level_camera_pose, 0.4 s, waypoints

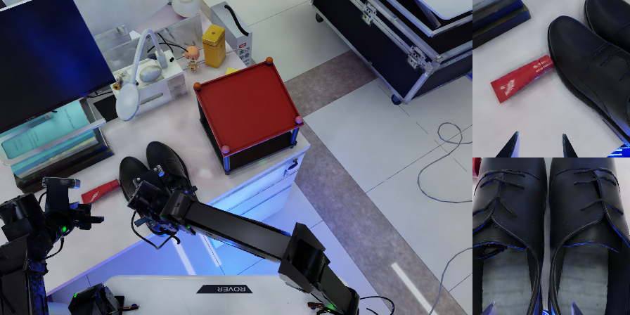R -201 793 274, -31 83 46, 83 0 55, 48. L -386 732 239, 3 76 65, 100 0 -5, 29. Camera 908, -1 89 46, 100 1 0
R450698318469583546583500555048 L404683310503576565600500495029

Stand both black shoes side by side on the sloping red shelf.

R447709326474584548588499548046 L404683310505575566600499494030
